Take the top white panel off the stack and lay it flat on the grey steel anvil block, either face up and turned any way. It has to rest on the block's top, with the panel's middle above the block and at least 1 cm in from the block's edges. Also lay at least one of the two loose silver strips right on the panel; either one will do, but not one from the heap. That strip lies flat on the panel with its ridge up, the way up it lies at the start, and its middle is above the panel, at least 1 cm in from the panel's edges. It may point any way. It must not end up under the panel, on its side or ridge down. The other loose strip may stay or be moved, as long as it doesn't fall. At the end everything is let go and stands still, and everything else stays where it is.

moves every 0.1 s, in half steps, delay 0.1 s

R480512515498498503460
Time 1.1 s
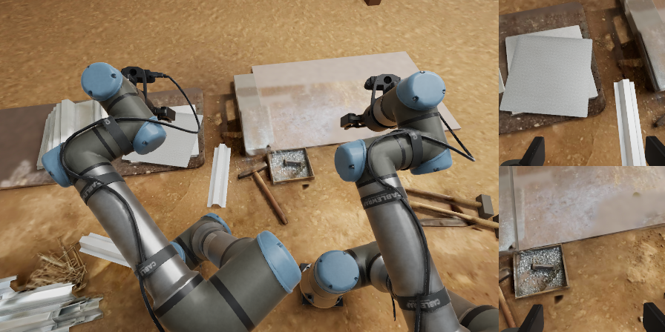C557 R584662390503588548600500494087 L429663402504587549600500493088

R461524529495498507460
R429542553494496513460
R414552565491496516460
R396562576489494519472
R392564579489494519480
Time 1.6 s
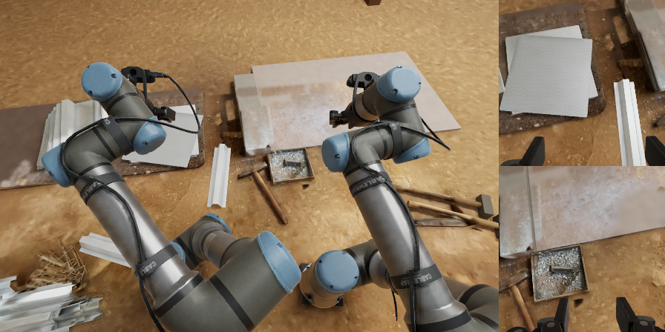C557 R568671402493590544600509497034 L429663402504587549600500493088

R388566581491492520491
R388566581491492520500
R388566581488492521500
R390566582489494519500
R389564584489494519500
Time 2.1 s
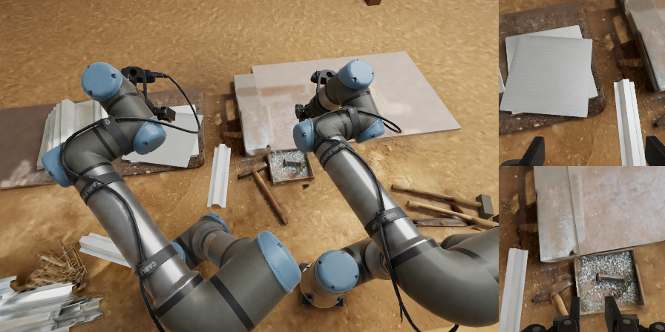C557 R543686420476591535597525502025 L429663402504587549600500493088

R389564584489494519500
R390562582488494521500
R390562582491494520500
R388564581491492520500
R387564582489492519500
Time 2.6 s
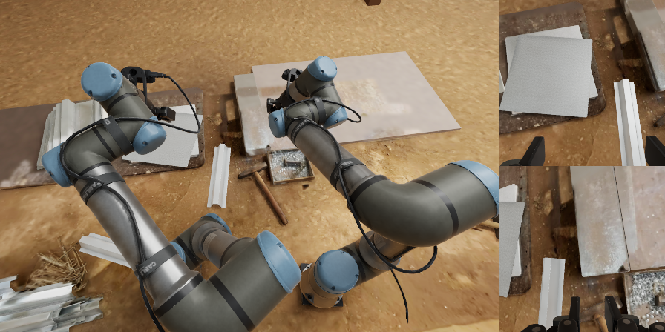C557 R515702441459588525591541504025 L429663402504587549600500493088

R390564582488492521500
R390564582488494521500
R390564582491494520500
R387564582489494519500
R388564581489494519500
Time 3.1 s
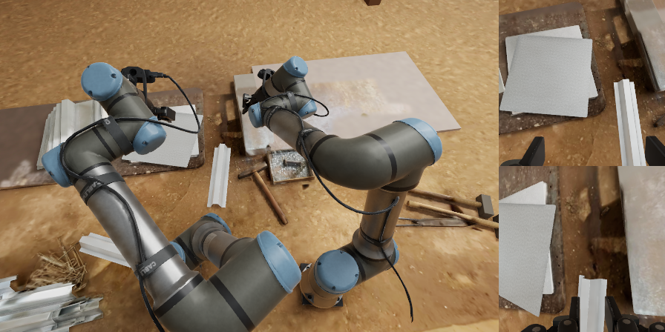C557 R490717460444582515583556504025 L429663402504587549600500493088

R388566581488494521500
R390566582491494520500
R390564582489492519500
R392566579489492519500
R394568573489492519500
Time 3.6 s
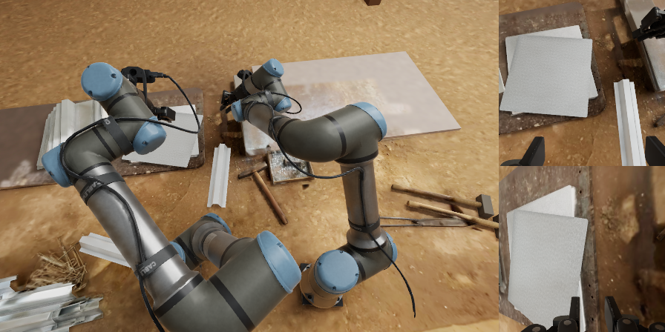C557 R467729476433574506574567504025 L429663402504587549600500493088

R406574559490494518500
R413578549493496514500
R429582529492496512500
R437582517496498509500
R455568505495498507500
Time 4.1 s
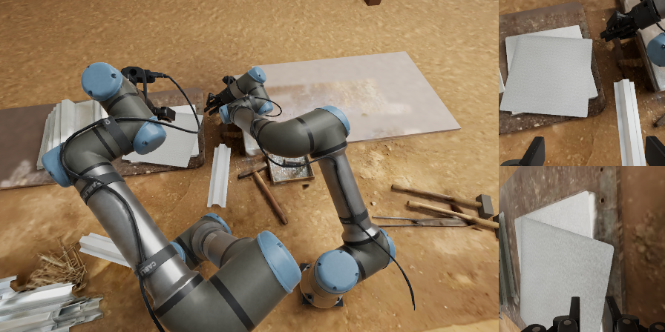C557 R448747486425566499566575502025 L429663402504587549600500493088

R466556503
R483530500
R493514500
hold
hold
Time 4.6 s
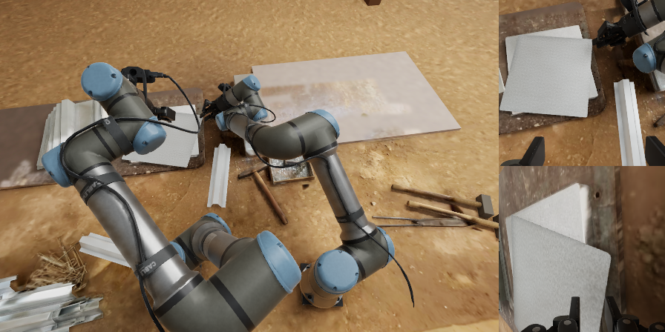C557 R444754486424565498565576501025 L429663402504587549600500493088

hold
R500506500499500502500
R498510499
R496516499
R496518499
R496520499
R494520498
R494520498502498501500
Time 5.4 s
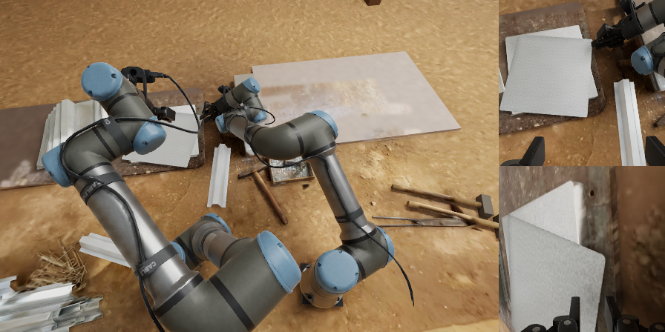C557 R443758486423564498564577501025 L429663402504587549600500493088

R491518499
R488512499
R484510499
R481506499
R481504499
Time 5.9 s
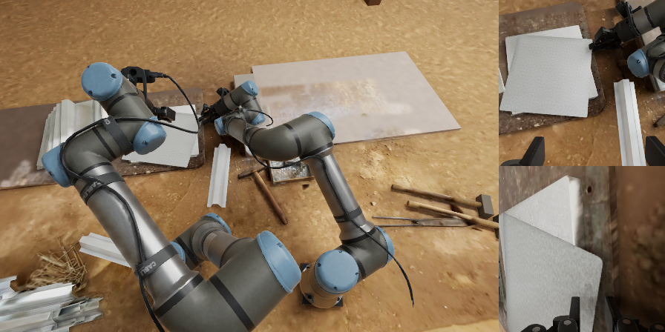C557 R441761486423564497564577502025 L429663402504587549600500493088

R484502499
R486504500
R493504500
R497502501
hold
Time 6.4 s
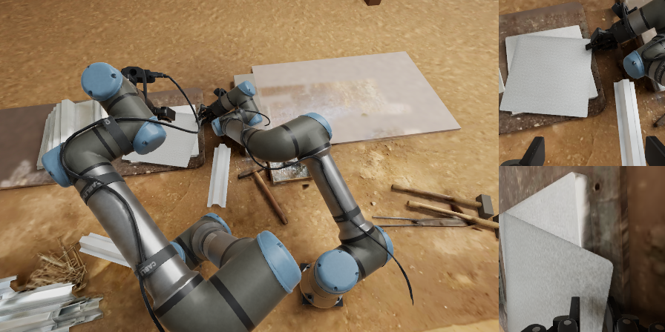C557 R438761486423564497564577502025 L429663402504587549600500493088

hold
R500500500500500500474
R500498500500500500474
R500498500500500500476
R500498500500500500486
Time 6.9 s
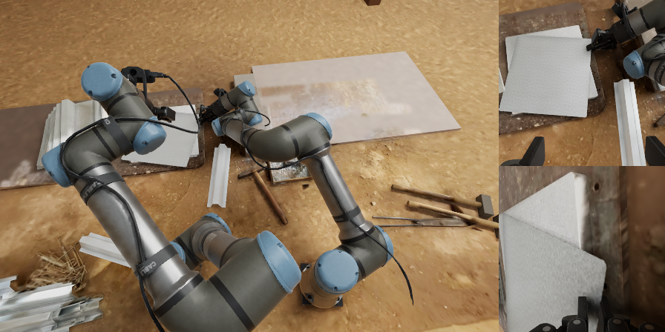C557 R438761486423564498564577502013 L429663402504587549600500493088

R505490503500500500486
R511482505498502499486
R529478515
R543480522
R551494528
